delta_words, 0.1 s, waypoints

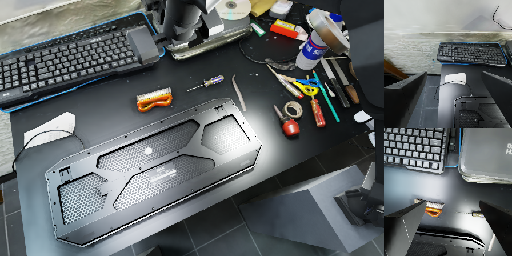R -41 372 350, -20 94 27, 87 5 49, 86. L -353 197 94, -32 64 70, 91 -2 42, 86. Camera 493, 1 92 39, 100 -1 0

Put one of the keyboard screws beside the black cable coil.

R left 31 down 39 near 20 tipright 1 L right 0
